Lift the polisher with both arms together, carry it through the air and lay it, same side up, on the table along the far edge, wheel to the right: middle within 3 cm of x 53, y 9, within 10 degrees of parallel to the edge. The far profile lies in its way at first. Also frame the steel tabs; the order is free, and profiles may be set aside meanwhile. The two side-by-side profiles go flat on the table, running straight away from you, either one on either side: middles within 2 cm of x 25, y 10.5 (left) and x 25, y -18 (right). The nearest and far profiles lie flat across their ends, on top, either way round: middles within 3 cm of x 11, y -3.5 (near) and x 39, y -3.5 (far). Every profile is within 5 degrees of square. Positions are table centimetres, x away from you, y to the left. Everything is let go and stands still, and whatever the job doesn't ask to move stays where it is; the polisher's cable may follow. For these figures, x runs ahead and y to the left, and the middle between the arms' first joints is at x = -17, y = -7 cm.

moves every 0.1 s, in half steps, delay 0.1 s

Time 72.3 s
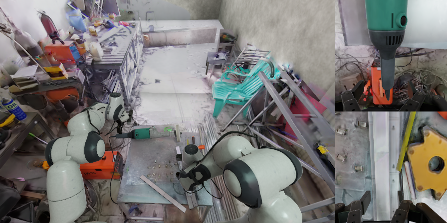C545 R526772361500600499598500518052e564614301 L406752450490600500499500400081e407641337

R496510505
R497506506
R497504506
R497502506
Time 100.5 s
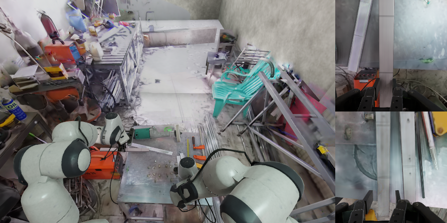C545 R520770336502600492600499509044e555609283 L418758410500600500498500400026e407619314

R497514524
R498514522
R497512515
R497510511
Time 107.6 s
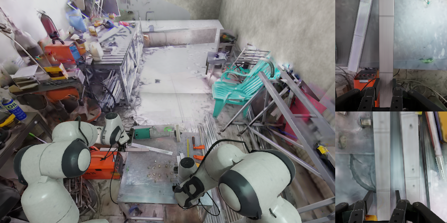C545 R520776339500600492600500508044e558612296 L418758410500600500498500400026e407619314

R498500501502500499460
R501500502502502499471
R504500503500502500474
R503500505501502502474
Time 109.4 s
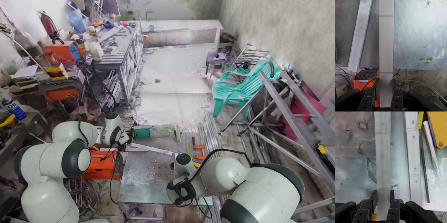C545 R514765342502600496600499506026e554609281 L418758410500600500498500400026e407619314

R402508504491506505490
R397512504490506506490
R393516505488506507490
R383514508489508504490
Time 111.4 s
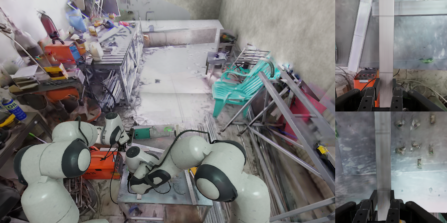C545 R452762350498600496600501499026e540624311 L418758410500600500498500400026e407619314

R474560510494504497490
R484564509494502497490
R488558507494502497490
R486554503495504498490
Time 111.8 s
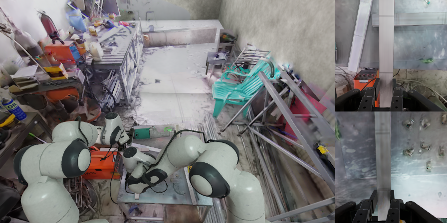C545 R450766351499600495600501499026e537628314 L418758410500600500498500400026e407619314

R483550503
R483548503
R483546503
R484546500
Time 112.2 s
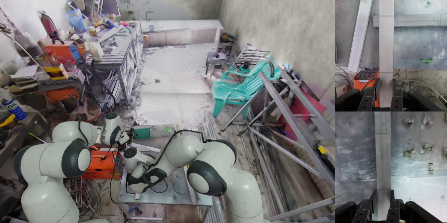C545 R450770352500600494600500499026e536630316 L418758410500600500498500400026e407619314

R484544500
R484544500
R486542499
R486540499
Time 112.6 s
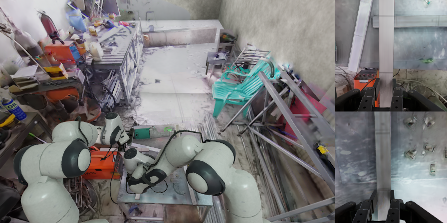C545 R449771352500600495600500499026e535631316 L418758410500600500498500400026e407619314

R487540498
R487538498
R487538498
R486538496
R488536495
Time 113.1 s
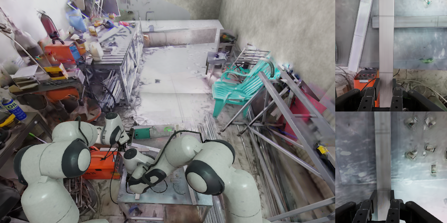C545 R449772352500600495600500498026e535632317 L418758410500600500498500400026e407619314

R493530495
R495522496
R498508497
R500500500
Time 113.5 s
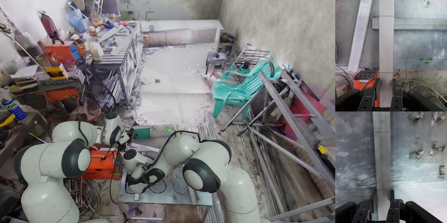C545 R447776352499600493600500497026e533635319 L418758410500600500498500400026e407619314

R500500500
hold
hold
R505500497
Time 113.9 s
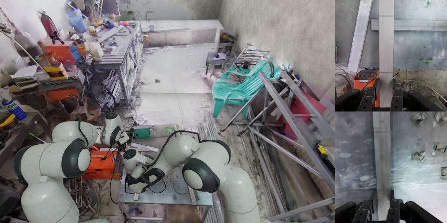C545 R447776353499600493600501497026e533635320 L418758410500600500498500400026e407619314

R507500496
R507500496
R507498496
R507496496
R507496496500500500518
R507496496500500500518
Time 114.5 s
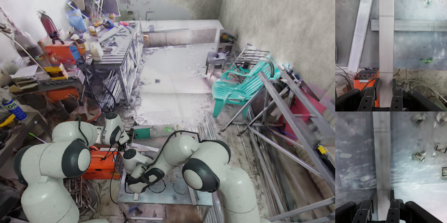C545 R446776353499600493600501497026e533635320 L418758410500600500498500400026e407619314

R507496496500500500518
R507496496500500500513
R505494497
R505492497
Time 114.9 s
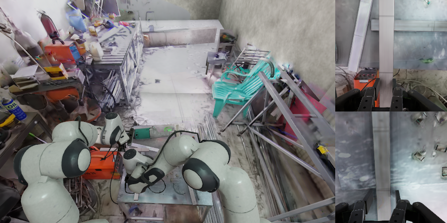C545 R447776353499600493600501497044e533635320 L418758410500600500498500400026e407619314

R503492498
R503492498
R503492498
R504492500
R504492500
R503492501
R503470501
R503452501
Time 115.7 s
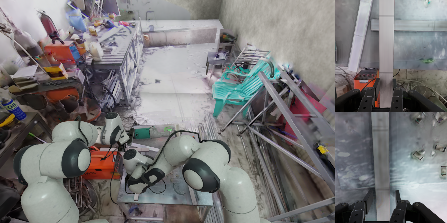C545 R447776352499600493600501497044e534634319 L418758410500600500498500400026e407619314

R515434506
R528424510
R557440524499494498500
R574460534503490496500
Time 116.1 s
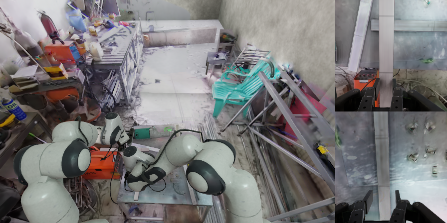C545 R448767355498600495600502496044e536630316 L418758410500600500498500400026e407619314

R568482528501490497500
R571496529502492499500
R569502533503490501500
R572502543505490502500
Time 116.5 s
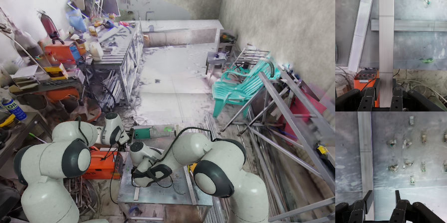C545 R459764361500600498600500499044e542625313 L418758410500600500498500400026e407619314

R578502550505488502500
R581500556507488501500
R581500556507488501500
R581500556510488501500
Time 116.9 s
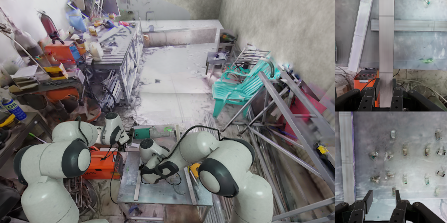C545 R471765368499600500600501502044e546623313 L418758410500600500498500400026e407619314

R581500556510488501500
R581500556509488500500
R581500556511486499500
R580500558511486499500
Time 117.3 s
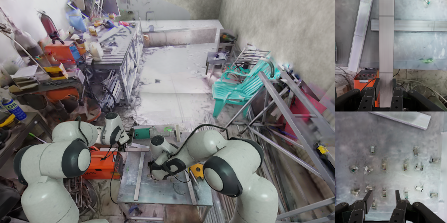C545 R483765376499600504600501505044e551622312 L418758410500600500498500400026e407619314

R579500557511486499500
R581502556509486500500
R580502558509486500500
R580502558509486500500
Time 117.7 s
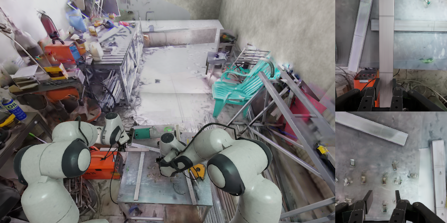C545 R496765384498600508600501509044e555621312 L418758410500600500498500400026e407619314

R580506558511486499500
R579510557511486499500
R575512552509488500500
R551510538506490499500
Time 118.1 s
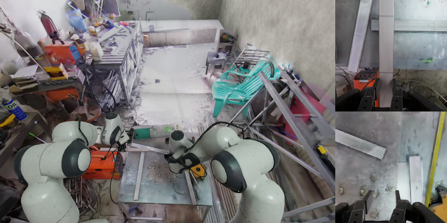C545 R509766392498599513599500512044e559621313 L418758410500600500498500400026e407619314

R542514534504490500500
R533518530503490501500
R528522530503490501500
R527526528502492499500
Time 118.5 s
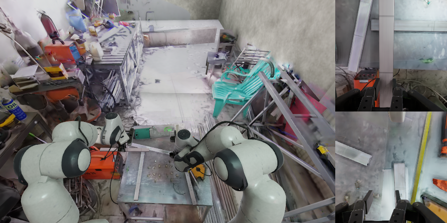C545 R516766396498599516599500514044e561621314 L418758410500600500498500400026e407619314

R522528527500492500500
R513528523500492500500
R508528523501492502500
R506528524501492502500
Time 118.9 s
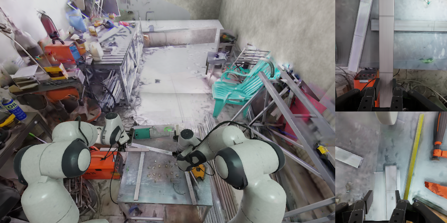C545 R520767398498599516599499514044e562622314 L418758410500600500498500400026e407619314

R507528526501492502500
R509528525500492500500
R509528525500492500500
R504526523500492500500
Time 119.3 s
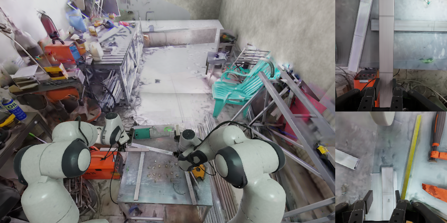C545 R522768399498599517599499515044e563622315 L418758410500600500498500400026e407619314

R498522522498492501500
R496522521498492501500
R494520522499494503500
R493520520499494503500
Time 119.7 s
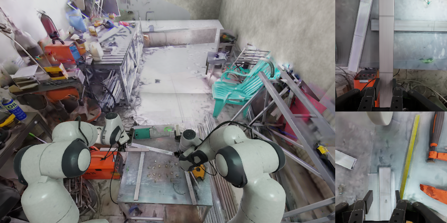C545 R523769399498599517599499516044e563623316 L418758410500600500498500400026e407619314

R492520518
R493516513
R493510508
R495502503
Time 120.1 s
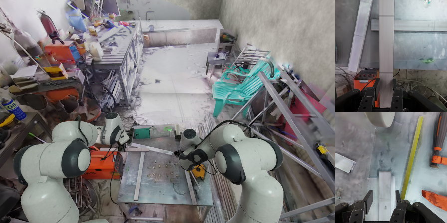C545 R523771402497599517598500518044e564625318 L418758410500600500498500400026e407619314

R497496499
R500492496
R502492495
R504494495
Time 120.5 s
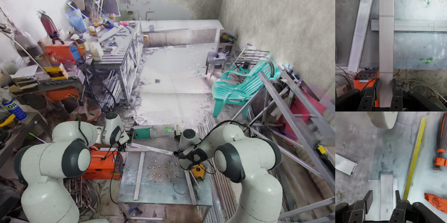C545 R522772402496599517598501518044e564626320 L418758410500600500498500400026e407619314

R504494495
R506494494
R504494495
R504494495
R504494495
R504494495
R503496494
R503498494
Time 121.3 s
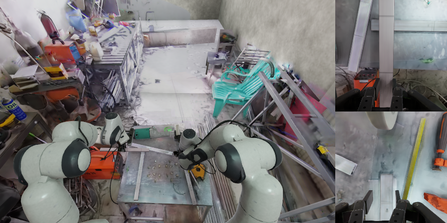C545 R522772402496598517598501518044e564625319 L418758410500600500498500400026e407619314

R503500496
hold
hold
hold
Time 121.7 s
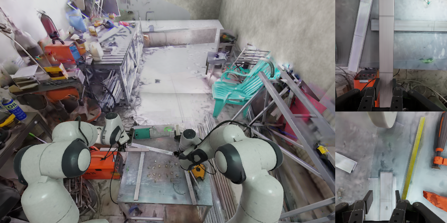C545 R522771402497599517598500518044e564625319 L418758410500600500498500400026e407619314

hold
R504508503500504500500
R505514504
R505516504500506500500
R500522504
R495526503
R490528503
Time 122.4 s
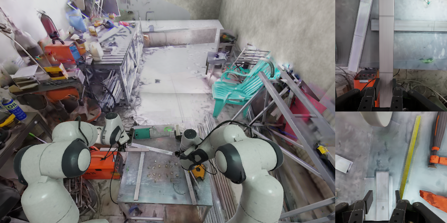C545 R525772402497599517598500517044e564625319 L418758410500600500498500400026e407619314

R487530505
R485530506
R485528506
R486526508
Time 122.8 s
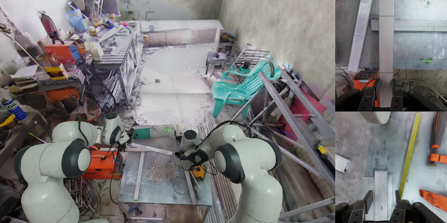C545 R525773401498599517599499517044e564625319 L418758410500600500498500400026e407619314

R486522508
R487520510
R487520510
R487520510
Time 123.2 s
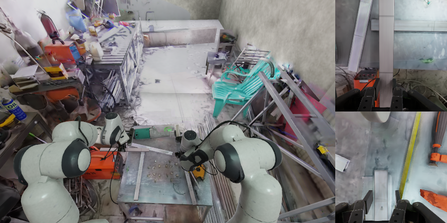C545 R525774401498599517599499517044e563626320 L418758410500600500498500400026e407619314

R487518510
R490514510
R494508510
R498502508
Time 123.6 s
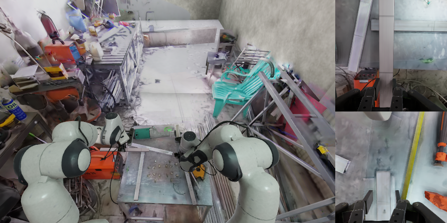C545 R523776401497599517599500516044e563627321 L418758410500600500498500400026e407619314

R500498504
R502496499
R501496497
R503496496
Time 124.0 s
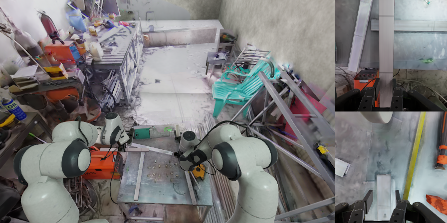C545 R523776403497599517599500516044e563628322 L418758410500600500498500400026e407619314

R503496496
R503496496
R503496496
R503496496
R503496496
R503496496
R503496496
R503496496
R503496496
R503496496
R503496496
R503496496
R503496496
R501494497
R501496497499500498460
R501498497499500498460
R499500498499500498460
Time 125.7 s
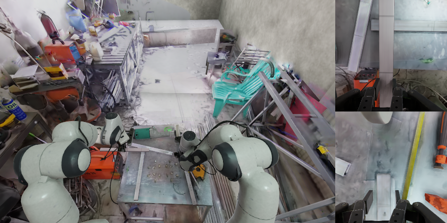C545 R523776402497598517599500516036e563627322 L418758410500600500498500400026e407619314

R499502498499500498471
R500502500499500498474
R500502500499500498474
R500502500499500498474
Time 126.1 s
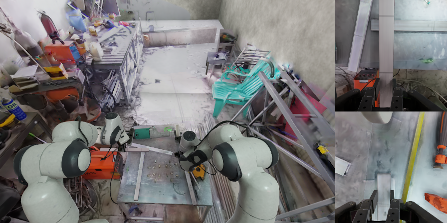C545 R523776402497598517599500516026e563627321 L418758410500600500498500400026e407619314

hold
hold
hold
hold
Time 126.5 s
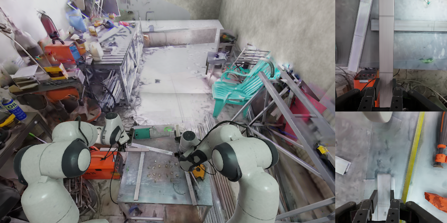C545 R523776402498599517599500516026e562627321 L418758410500600500498500400026e407619314

R499496503
R497492504500502500490
R496492505501508502490
R494492506501512502490
R491492509501518502490
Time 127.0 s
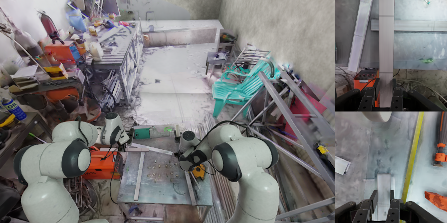C545 R523776402498599516599499514026e562627321 L418758410500600500498500400026e407619314

R491492512501520502490
R489492513501522502490
R489492513501522502490
R490492519501518502490
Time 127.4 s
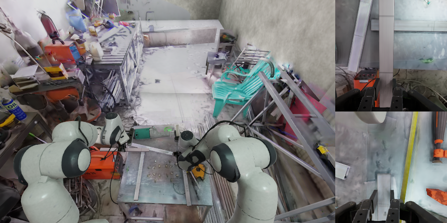C545 R522775402500599517600499505026e561627321 L418758410500600500498500400026e407619314

R492494523501512502490
R493494524501508502490
R494498526499506503490
R494504526
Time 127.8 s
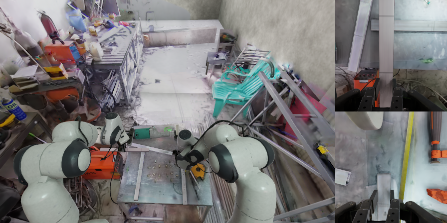C545 R521774404502598517600498500026e559627321 L418758410500600500498500400026e407619314

R494506522
R492512518
R492518514
R491520512
